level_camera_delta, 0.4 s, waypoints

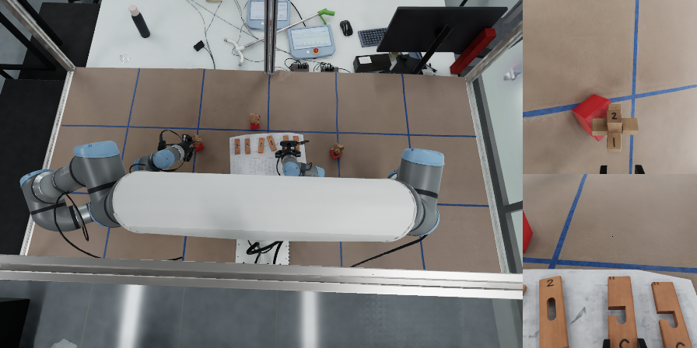R 130 1599 648, 1 76 65, 100 -3 2, 27. L -358 1470 627, 20 80 56, 3 -58 81, 28. Camera 1635, -1 95 30, 100 1 0

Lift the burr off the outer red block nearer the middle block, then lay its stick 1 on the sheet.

R500513500500500499473 L500500500500500500500
